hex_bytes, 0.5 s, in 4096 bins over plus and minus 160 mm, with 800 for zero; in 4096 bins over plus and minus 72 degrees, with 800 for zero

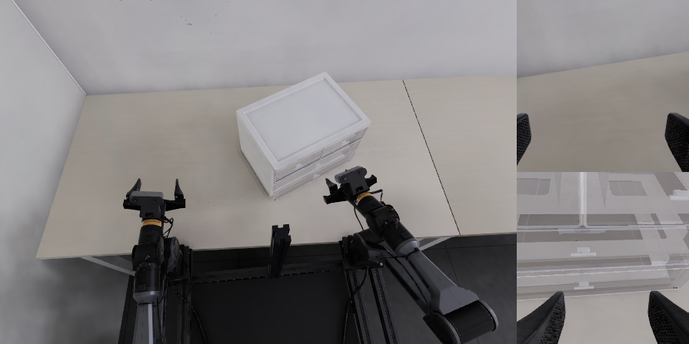R 235 824 398, -28 54 79, 92 -8 38, 61. L -308 770 358, -11 21 97, 98 18 7, 99. Camera 968, -2 89 46, 100 2 0

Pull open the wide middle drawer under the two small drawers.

7D67A48CF83D7A07CB700800800800800800800000
